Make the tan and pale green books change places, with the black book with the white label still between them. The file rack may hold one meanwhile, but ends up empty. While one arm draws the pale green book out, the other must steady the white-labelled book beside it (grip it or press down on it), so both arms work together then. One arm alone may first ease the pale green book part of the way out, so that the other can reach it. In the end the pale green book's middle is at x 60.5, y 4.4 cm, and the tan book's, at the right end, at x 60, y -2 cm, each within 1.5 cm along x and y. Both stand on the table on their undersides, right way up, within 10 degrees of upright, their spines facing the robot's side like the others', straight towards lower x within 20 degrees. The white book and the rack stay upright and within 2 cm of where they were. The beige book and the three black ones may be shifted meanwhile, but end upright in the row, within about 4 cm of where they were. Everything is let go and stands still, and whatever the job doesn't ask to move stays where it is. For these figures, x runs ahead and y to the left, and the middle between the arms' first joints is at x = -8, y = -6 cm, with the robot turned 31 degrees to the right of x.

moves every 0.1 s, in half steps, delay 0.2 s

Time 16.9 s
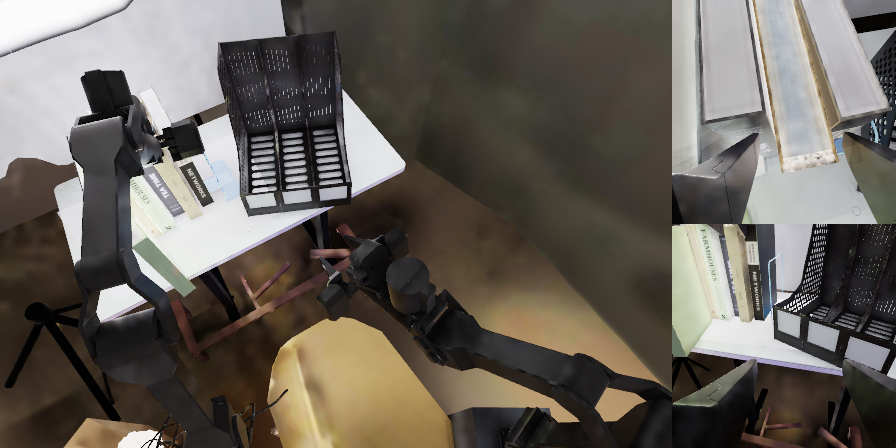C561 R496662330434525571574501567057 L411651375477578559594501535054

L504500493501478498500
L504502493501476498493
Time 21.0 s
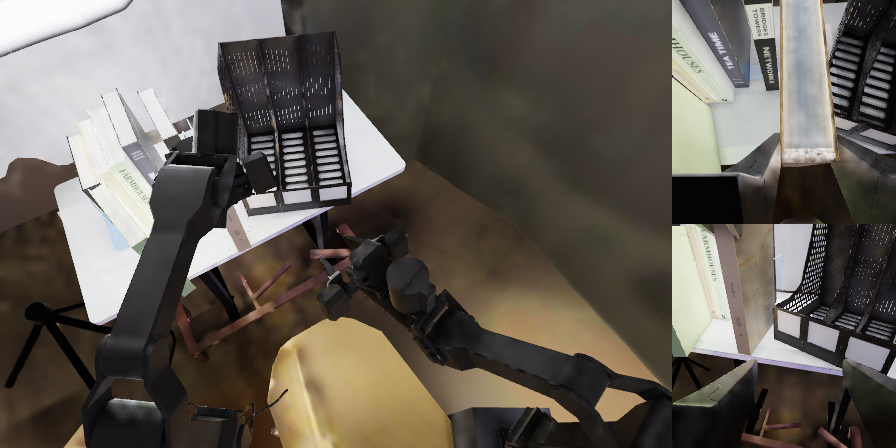C561 R496662330434525571574501567057 L443649353469577555588501548027

L440500599
L447500587
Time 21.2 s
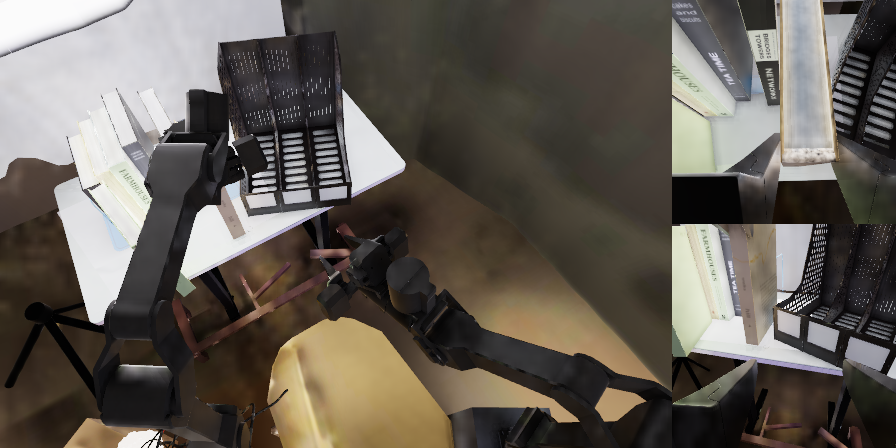C561 R496662330434525571574501567057 L438649362467577554586501551027

L456500571
L469502544
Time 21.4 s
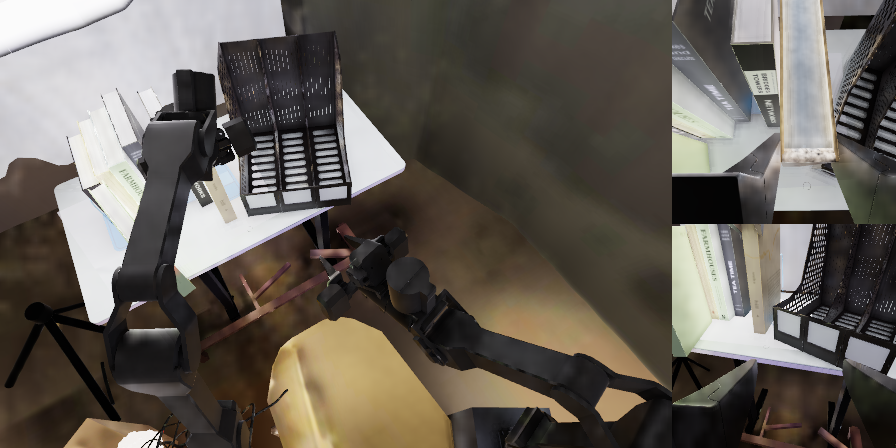C561 R496662330434525571574501567057 L432649372466577554586501552027

L476504525
L485512512
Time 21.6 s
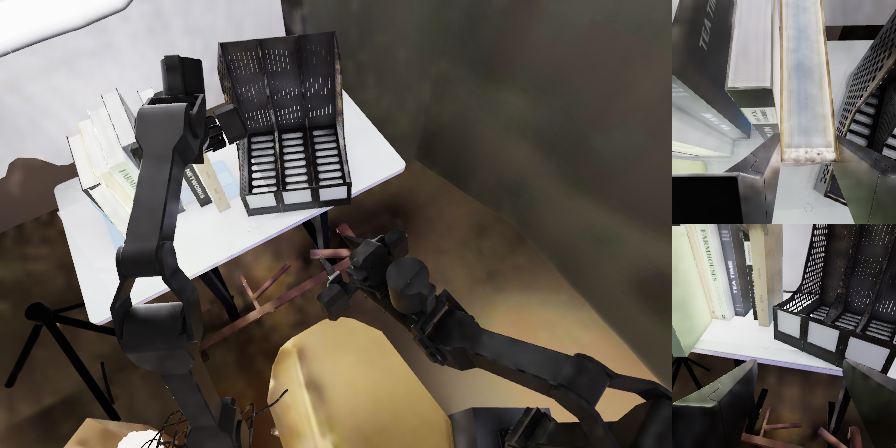C561 R496662330434525571574501567057 L428649378466577554586501551027

L493518507
L498514503
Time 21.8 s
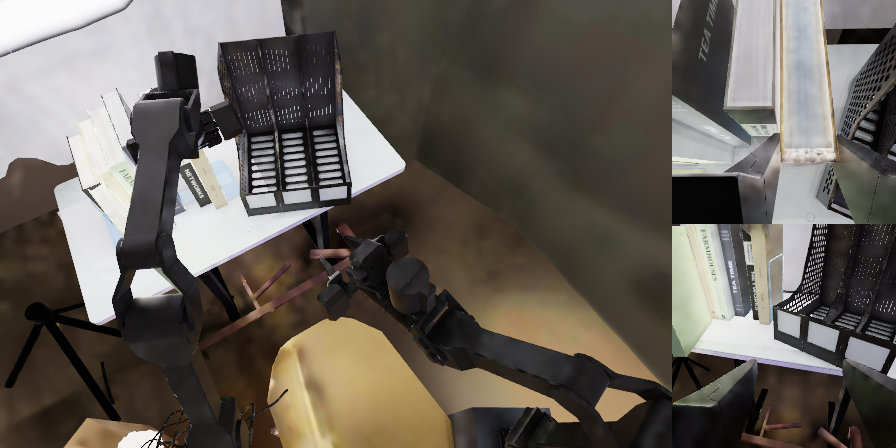C561 R496662330434525571574501567057 L426650380466577554586501551027

L501506503
L502500501500500500521
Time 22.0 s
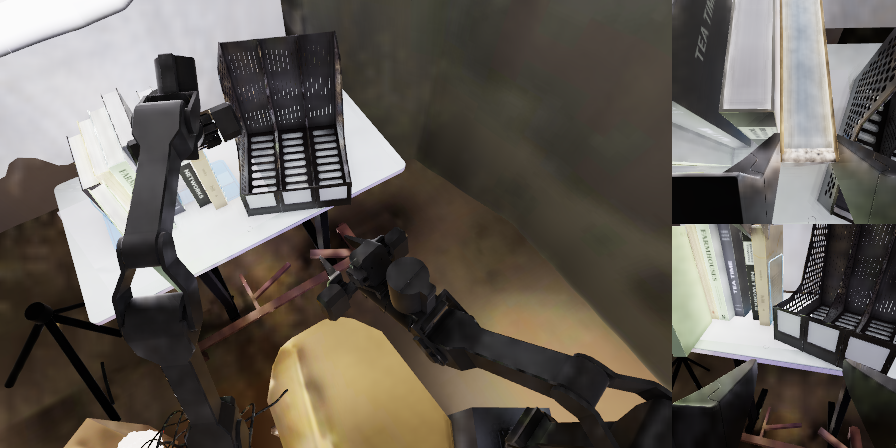C561 R496662330434525571574501567057 L425652381466577554586501551027

L500500500500500500521
L500500500499500497520
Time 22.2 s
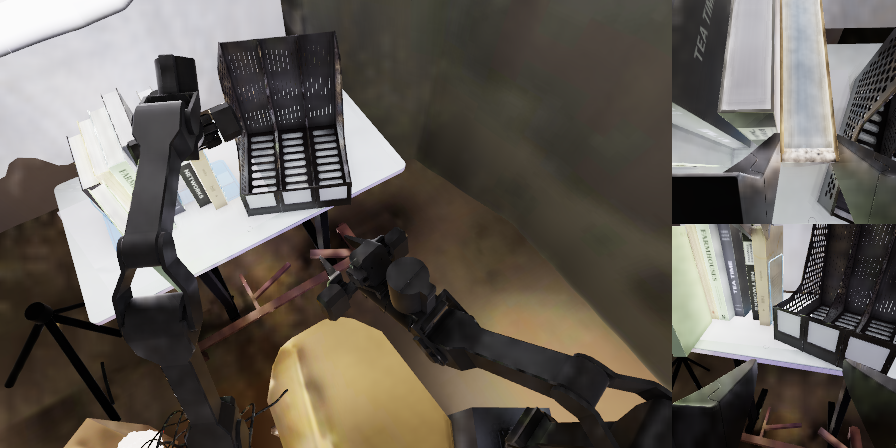C561 R496662330434525571574501567057 L425652381466577554586501551027

hold
hold
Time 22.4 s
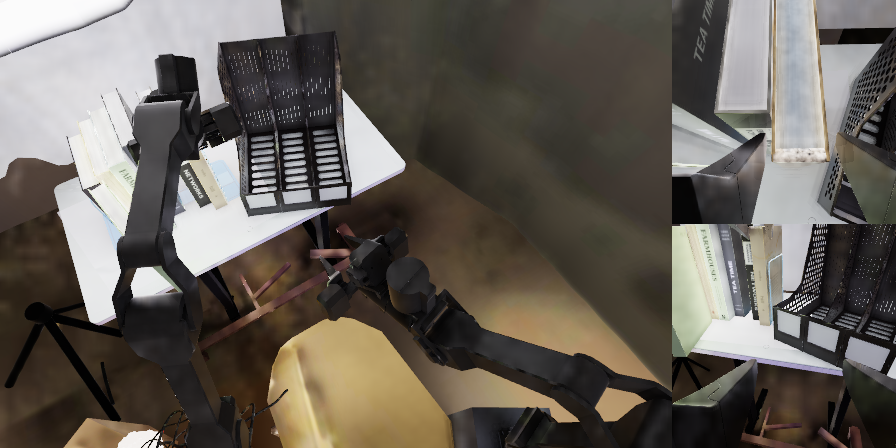C561 R496662330434525571574501567057 L425651381466577554586501551049

hold
hold
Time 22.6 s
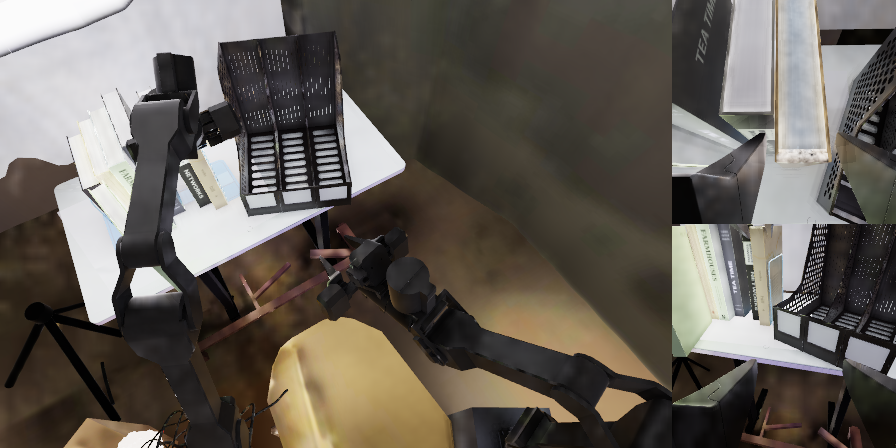C561 R496662330434525571574501567057 L425651381467577555586501551046

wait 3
L508490488
L516480475
L522462455
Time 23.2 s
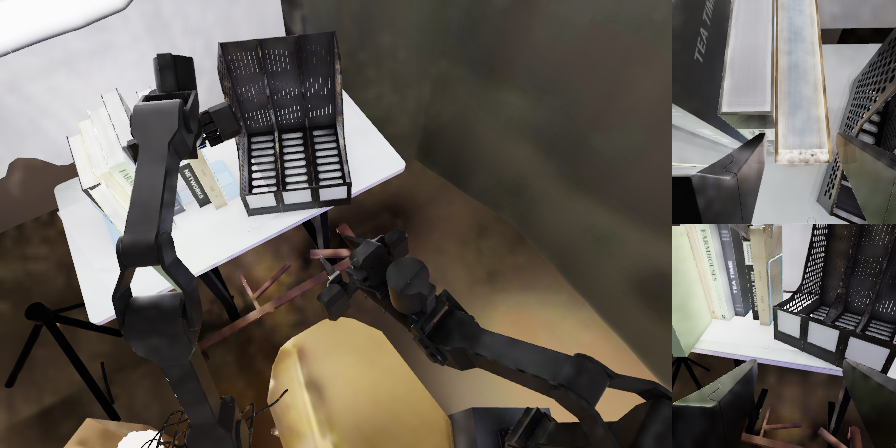C561 R496662330434525571574501567057 L425651381467577554586501551046

L524454442502498501500
L508460433500494500500
